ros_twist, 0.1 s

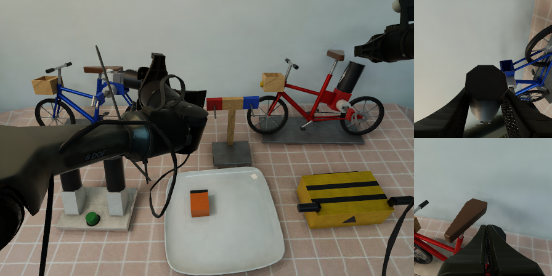R 574 -333 241, 81 18 -55, 21 -98 -1, 0. L 481 150 228, 88 43 -21, -33 22 -92, 36. Camera 15 16 541, 70 1 -72, 0 -100 -2

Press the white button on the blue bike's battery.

right_twist: {linear: {x: -0.072, y: 0.092, z: 0.035}, angular: {x: 0.02, y: 0.00, z: 0.29}}
right_gripper: {position: 0.000}
left_twist: {linear: {x: -0.060, y: -0.043, z: 0.035}, angular: {x: 0.20, y: 0.14, z: -0.26}}
left_gripper: {position: 0.000}
